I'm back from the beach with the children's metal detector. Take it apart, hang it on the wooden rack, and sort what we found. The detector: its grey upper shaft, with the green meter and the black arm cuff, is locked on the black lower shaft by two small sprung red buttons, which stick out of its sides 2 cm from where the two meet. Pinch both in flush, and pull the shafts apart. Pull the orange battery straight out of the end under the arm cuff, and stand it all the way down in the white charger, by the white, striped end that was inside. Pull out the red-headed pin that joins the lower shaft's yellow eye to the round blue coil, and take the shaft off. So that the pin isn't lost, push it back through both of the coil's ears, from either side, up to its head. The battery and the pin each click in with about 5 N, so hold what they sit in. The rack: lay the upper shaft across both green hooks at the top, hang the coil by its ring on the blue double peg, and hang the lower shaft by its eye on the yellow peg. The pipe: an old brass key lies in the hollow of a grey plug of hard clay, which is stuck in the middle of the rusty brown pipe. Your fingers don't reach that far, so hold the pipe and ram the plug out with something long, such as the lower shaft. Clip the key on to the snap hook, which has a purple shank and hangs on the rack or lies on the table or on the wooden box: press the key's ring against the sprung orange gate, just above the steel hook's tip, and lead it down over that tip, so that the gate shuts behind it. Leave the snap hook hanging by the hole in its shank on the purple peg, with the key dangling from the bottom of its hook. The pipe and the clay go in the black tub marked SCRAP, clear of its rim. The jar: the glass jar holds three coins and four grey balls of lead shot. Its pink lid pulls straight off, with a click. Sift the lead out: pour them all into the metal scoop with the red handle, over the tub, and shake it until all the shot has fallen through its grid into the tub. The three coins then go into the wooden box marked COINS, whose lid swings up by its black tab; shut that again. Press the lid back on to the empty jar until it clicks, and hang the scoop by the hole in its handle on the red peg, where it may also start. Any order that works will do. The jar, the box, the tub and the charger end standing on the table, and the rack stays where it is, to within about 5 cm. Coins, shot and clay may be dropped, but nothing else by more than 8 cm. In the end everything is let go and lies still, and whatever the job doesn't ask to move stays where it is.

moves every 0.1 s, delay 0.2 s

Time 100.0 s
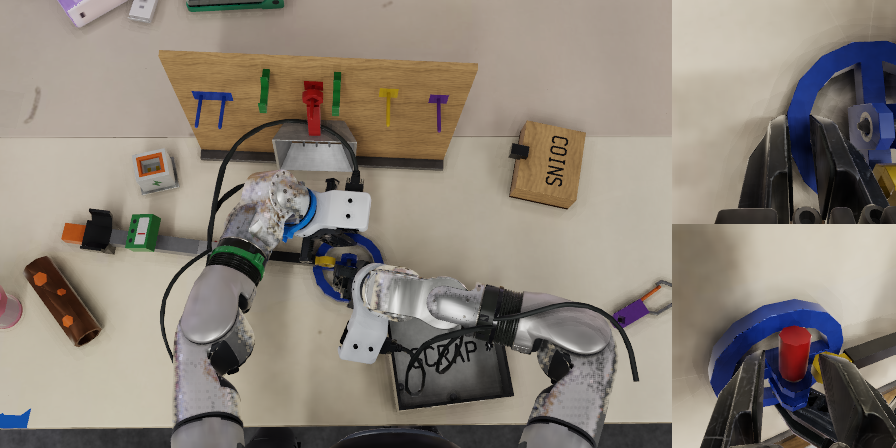C573 R511733300466590526409461516031e572688272 L511742317559580493487500401012e473689278

R515471497474531534500
R514473500473533535500
R516477503473534536500 L500499501
R517478505473534536500 L500498501
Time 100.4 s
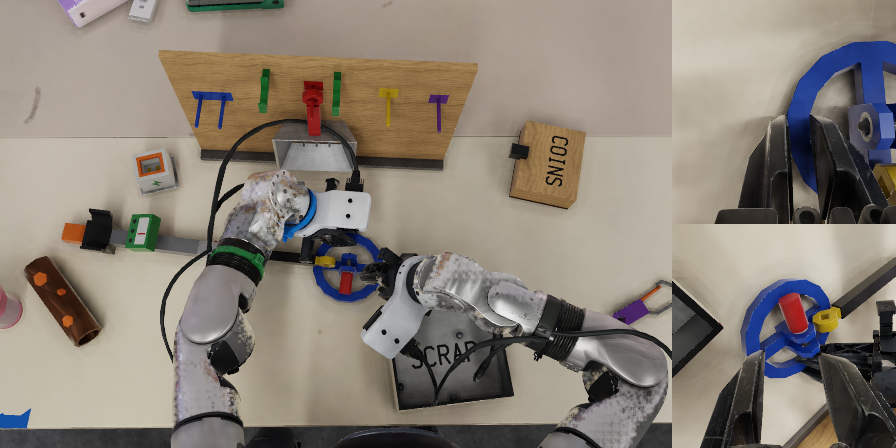C573 R518725299443580517441445560031e582687263 L511742317559580493487500401012e473689278

R520479508474535536500 L507498501
R522479511474536536500e514507467 L513498501
R525479511475536536500e512508467 L517499501
R528478513476535537500 L520498500
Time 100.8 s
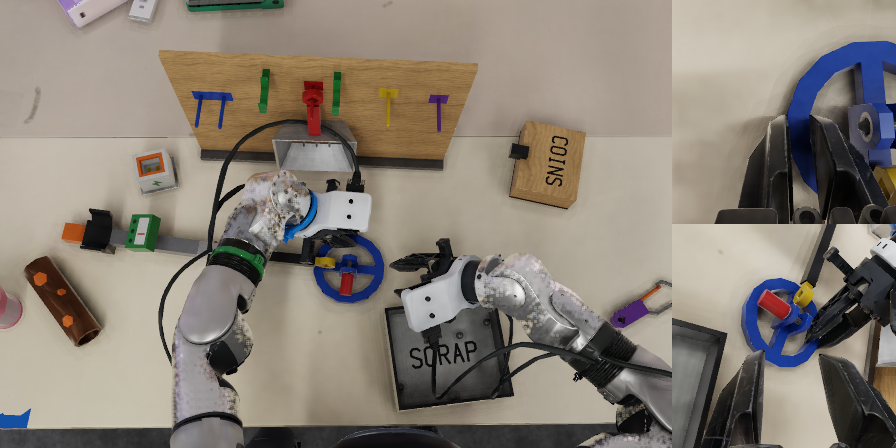C573 R525721299424562521487455588031e588688253 L512742317559580492487499401012e474689278

R531477513477535537500 L521498501
R533478512477535538500 L520498501
R535479510477534539500 L514498502
R537479509478533539500 L506498504
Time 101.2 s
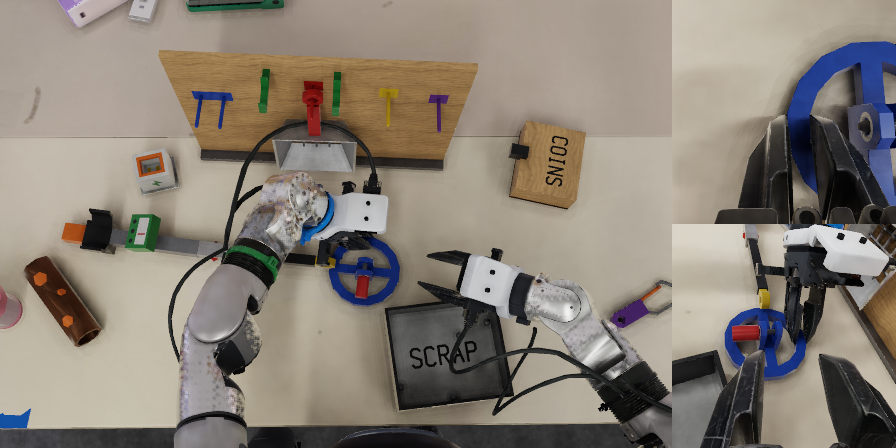C573 R536716302416533543544496590031e592690240 L520742316559580491487498401012e476690278

R540479508479533540500 L503498505503500500490
R542480506479533541500 L502498505503500500490
R528484505488522528500 L501498505503499500490
R513489504495510514500 L502498504
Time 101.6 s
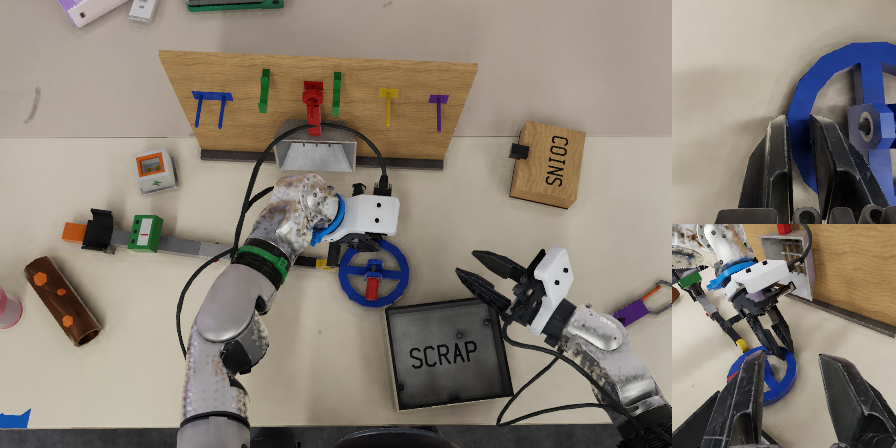C573 R548712303426515566565539565031e593690232 L520742315559580491487498401012e477690278

R503494503500502504500 L502498504
L501498505
L500498505
R502502499 L500498504
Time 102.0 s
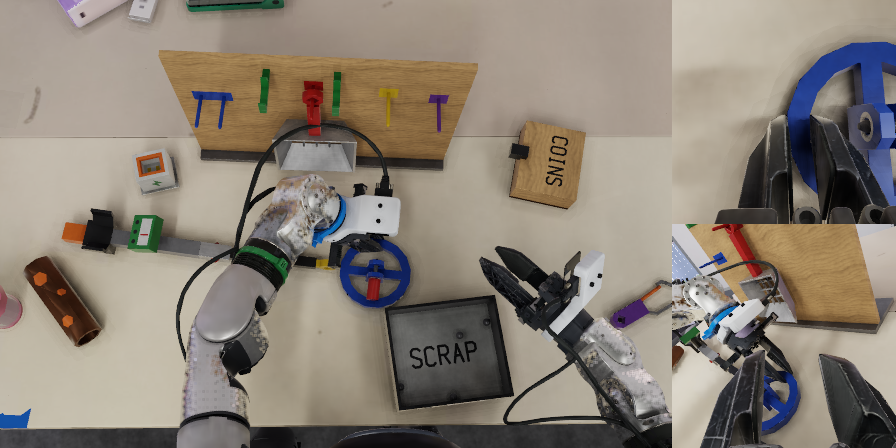C573 R551709304430508571565548559031e593690229 L521742315559580491487499401012e477690278

R502502499 L500498504
R502502499 L500498504
L500498503
L500498503
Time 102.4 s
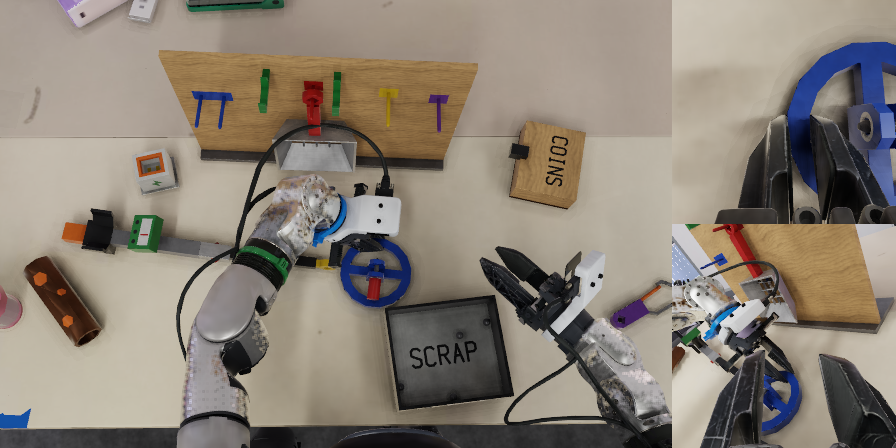C573 R551709304430508571565549558031e593690229 L521742316559580492487499401012e477690278

L500498503
L500498503
L500498502
L500498502
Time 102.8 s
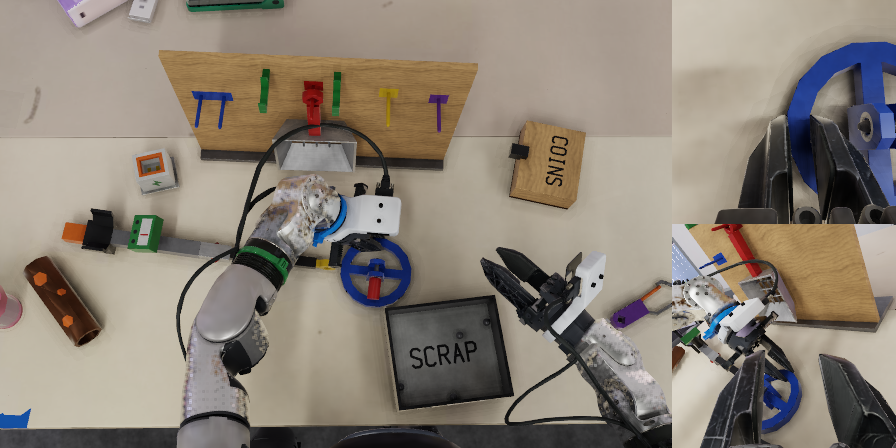C573 R551709304430508571565549558031e593690229 L521742316559580492488500401012e477690278

hold
hold
hold
hold
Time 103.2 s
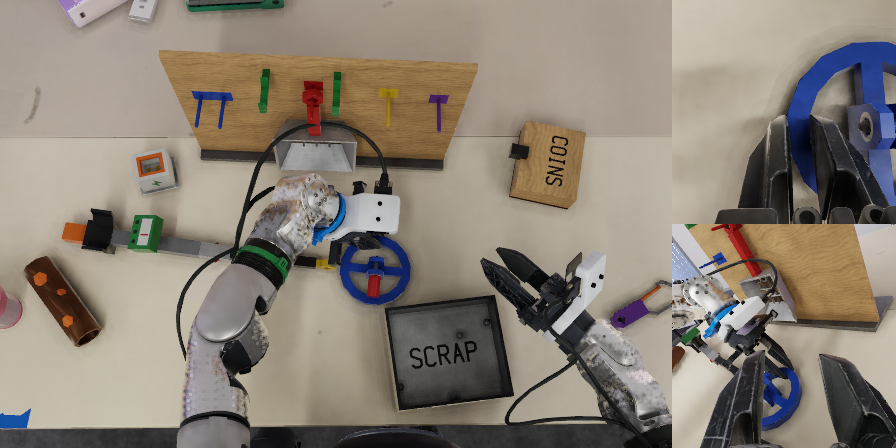C573 R551709304430508571565549558031e593690228 L520742317559580493489500401012e476689279

L499480501501502501490
L497461503502503501490
L489454506514515507490
L486458506524525511490
L479466509534533519490
